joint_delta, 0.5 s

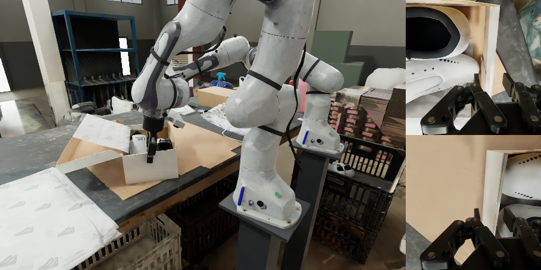R joints 34 62 14 -52 -11 121 -10, 618 246 105, 9 13 -99, -81 59 0, 43. L joints -16 -11 42 -162 36 159 -64, 367 450 110, 11 14 -98, -81 59 0, 42. Camera -290 937 540, 58 -71 -39, -77 -64 1

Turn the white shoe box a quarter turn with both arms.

R500499500501501494500460 L502495498499501497502459
